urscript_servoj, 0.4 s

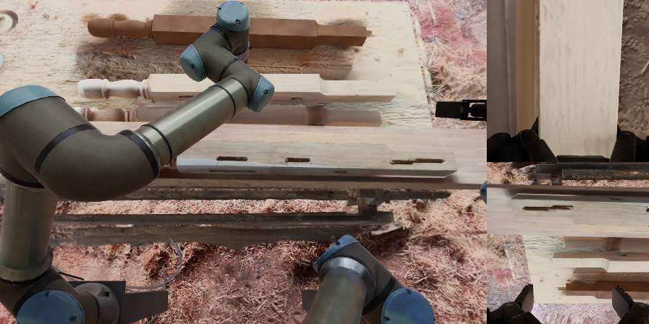R joints 44 -126 110 -96 -70 -41, 377 -438 426, 49 0 -87, 1 100 0, 87. L joints 49 -49 73 -115 -91 50, 643 -8 60, 0 0 -100, 100 0 0, 67. Camera 65 -20 1008, 33 -1 -94, -1 -100 1
servoj([0.7646, -2.2047, 1.9236, -1.6716, -1.2193, -0.7189]) # right
rq_move(1) # right
servoj([0.8619, -0.8516, 1.2827, -2.0026, -1.5814, 0.8754]) # left
rq_move(59) # left

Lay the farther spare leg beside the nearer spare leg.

servoj([0.8609, -0.8461, 1.2910, -2.0164, -1.5814, 0.8748]) # left
rq_move(177) # left
